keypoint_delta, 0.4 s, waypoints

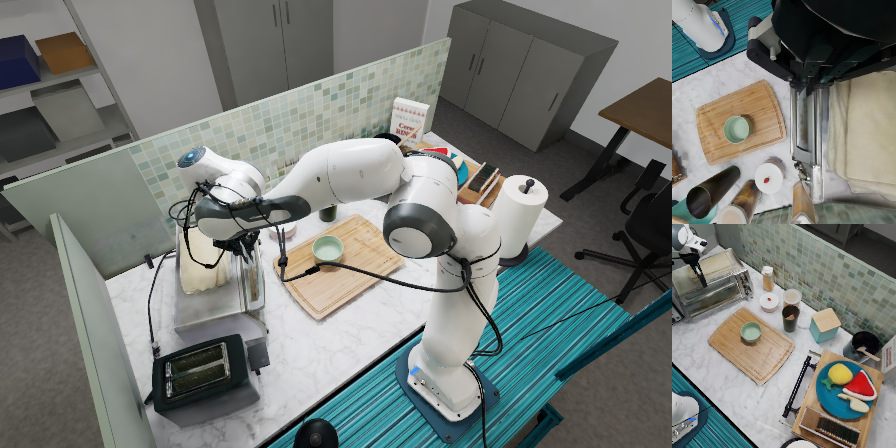R -254 854 603, 13 99 4, -95 14 -27, 11. Camera 1100, 0 76 65, 100 0 0

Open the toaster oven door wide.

R497505482495501498503499501
